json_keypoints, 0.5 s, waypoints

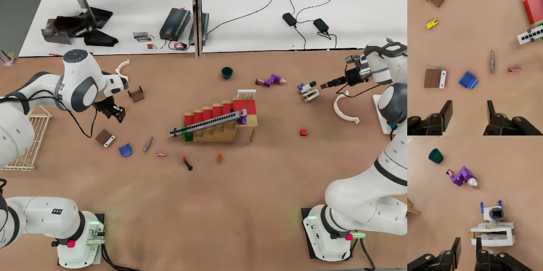R 633 -620 134, 18 65 -74, 51 -70 -49, 25. L 392 348 280, -2 -3 -100, -40 -92 3, 51. Camera -157 -10 1206, 44 0 -90, -2 -100 -1
{"right": {"points": [611.5, -698.0, 222.1, 621.7, -604.1, 144.8, 644.8, -635.6, 122.6]}, "left": {"points": [394.2, 351.4, 399.5, 378.1, 315.2, 280.7, 406.4, 380.7, 278.4]}}

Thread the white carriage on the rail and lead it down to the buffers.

{"right": {"points": [647.3, -721.0, 185.0, 661.7, -623.8, 112.7, 687.3, -653.0, 92.0]}, "left": {"points": [379.3, 375.1, 407.6, 366.5, 341.4, 287.6, 392.7, 408.4, 287.5]}}
